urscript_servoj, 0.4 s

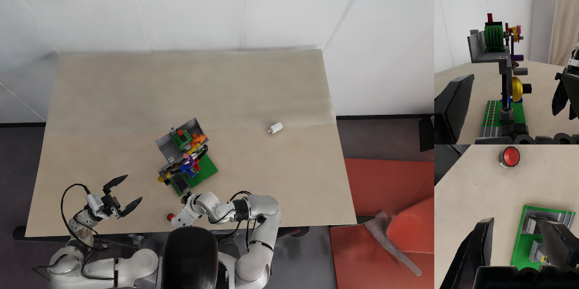R joints -76 -31 64 -35 -12 50 73, 206 54 107, 12 36 -93, 60 72 36, 41. L joints -75 117 -122 -17 -109 -60 -66, 226 211 241, 62 -77 13, -78 -63 -1, 78. Camera 26 -43 1092, 38 1 -92, 4 -100 1
servoj([-1.3272, -0.5440, 1.1138, -0.6128, -0.2026, 0.8735, 1.2728]) # right
rq_move(126) # right
servoj([-1.3056, 2.0379, -2.1355, -0.2908, -1.9052, -1.0481, -1.1510]) # left
rq_move(8) # left

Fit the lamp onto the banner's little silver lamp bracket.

servoj([-1.1903, -0.3938, 1.0573, -0.4566, -0.1270, 1.0208, 1.2195]) # right
rq_move(123) # right
rq_move(4) # left
